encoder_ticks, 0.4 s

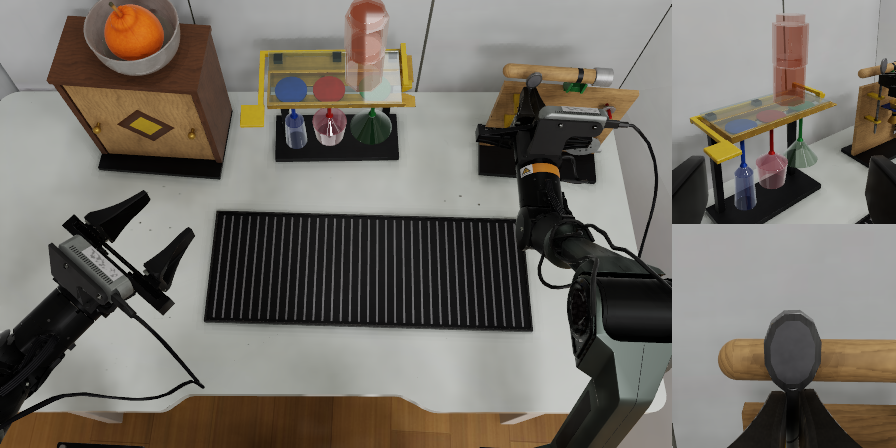R joints -2 112 -55 2 -50 -1, 538 -328 220, 100 -5 -8, -5 -100 -2, 6. L joints 4 62 -20 57 -53 -42, 288 171 327, 77 -63 0, -63 -77 0, 69. Camera -2 -38 1001, 39 0 -92, 0 -100 0
2025,3325,1425,2068,1478,2038,6,2095,2751,1822,2693,1449,1576,69

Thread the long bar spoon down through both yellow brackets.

2022,3357,1430,2058,1434,2048,0,2093,2745,1822,2690,1451,1578,70
